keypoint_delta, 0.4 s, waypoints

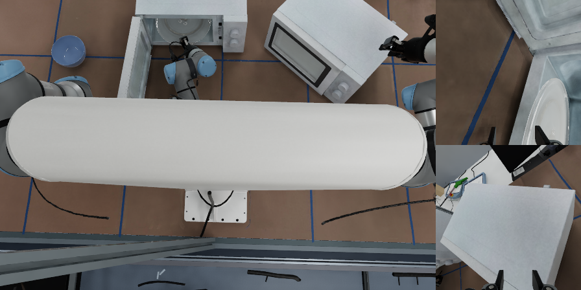R 579 1064 602, -27 84 47, 84 44 -31, 42. L -160 1397 807, -36 67 65, -32 -74 59, 56. Camera 1445, 0 97 24, 100 1 0

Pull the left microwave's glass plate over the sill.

R500500500500500500500500500 L500505499501503496498497502
